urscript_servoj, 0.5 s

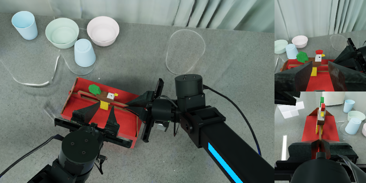R joints 13 107 67 -8 -48 139, 409 -29 202, 26 82 -51, 95 -31 -1, 5. L joints -38 82 48 10 -17 171, 376 29 283, 86 -30 -42, -32 -95 3, 31. Camera 168 6 853, 40 -9 -91, -2 -100 8
servoj([0.2187, 1.8686, 1.1723, -0.1362, -0.8369, 2.4307]) # right
rq_move(239) # right
servoj([-0.6606, 1.4242, 0.8310, 0.1744, -0.2981, 2.9836]) # left
rq_move(161) # left

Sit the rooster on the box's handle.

servoj([0.2080, 1.8578, 1.1688, -0.1527, -0.8503, 2.4197]) # right
rq_move(192) # right
servoj([-0.7166, 1.2371, 0.7702, 0.0298, -0.3602, 2.9551]) # left
rq_move(156) # left
